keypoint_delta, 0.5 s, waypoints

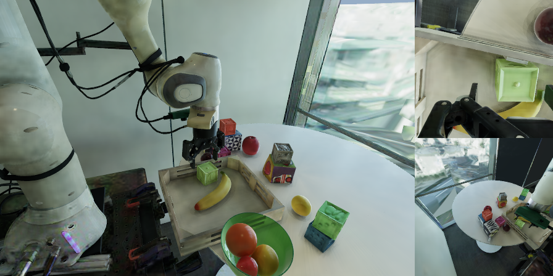R 1 408 563, 0 100 1, 83 -1 55, 86. Camera 488, 1 48 88, 100 -3 0

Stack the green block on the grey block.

R511543505496499496503500501
